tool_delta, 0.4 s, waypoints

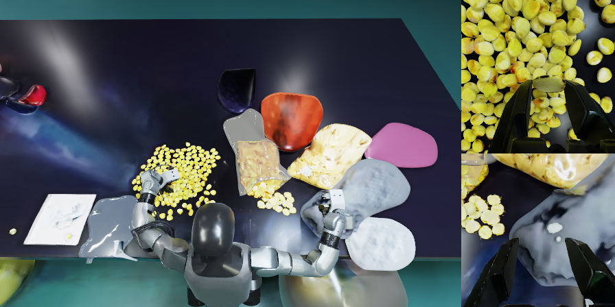R 386 973 345, 0 81 58, 100 1 -2, 49. L -285 1051 465, 31 94 12, 38 0 -92, 32. Camera 1127, -1 85 53, 100 1 0

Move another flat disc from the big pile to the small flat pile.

R500500500500500500501 L640572543493550507489
